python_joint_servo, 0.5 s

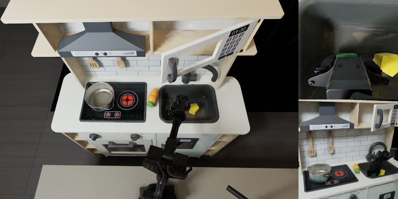R joints -20 13 16 8 45 -23, 347 -112 -38, 30 -2 -95, -4 -100 1, 48. Camera 0 -1 736, 46 1 -89, -6 -100 -4
arm.servo_j([-0.352, 0.218, 0.283, 0.132, 0.777, -0.397])
arm.gripper.move(0.048)

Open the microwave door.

arm.servo_j([-0.351, -0.100, 0.306, 0.117, 0.968, -0.312])
arm.gripper.move(0.032)
